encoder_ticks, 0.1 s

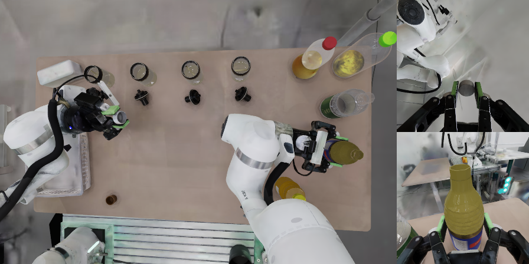R joints 21 13 -2 -133 -56 84 153, 400 -511 103, -21 -95 -23, -98 21 0, 65. L joints -3 11 -8 -129 -112 77 10, 492 54 313, -2 -91 42, 71 29 64, 30. Camera 449 -206 852, 1 14 -99, 0 -99 -14
2285,2191,2026,539,1408,3006,3784,65,2019,2173,1954,576,774,2927,2157,30

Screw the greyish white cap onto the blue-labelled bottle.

2285,2191,2026,539,1408,3006,3784,25,2019,2173,1954,576,774,2927,2157,0
